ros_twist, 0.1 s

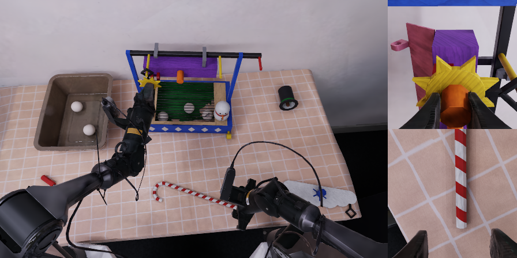R 113 -186 61, 7 16 -98, 92 -39 0, 43. L 426 54 251, 97 -25 1, -1 0 100, 19. Camera 4 -29 856, 43 -5 -90, -8 -100 2

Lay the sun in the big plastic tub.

right_twist: {linear: {x: 0.000, y: 0.000, z: 0.000}, angular: {x: 0.00, y: 0.00, z: 0.00}}
right_gripper: {position: 0.042}
left_twist: {linear: {x: 0.000, y: 0.000, z: 0.000}, angular: {x: 0.00, y: 0.00, z: 0.00}}
left_gripper: {position: 0.010}
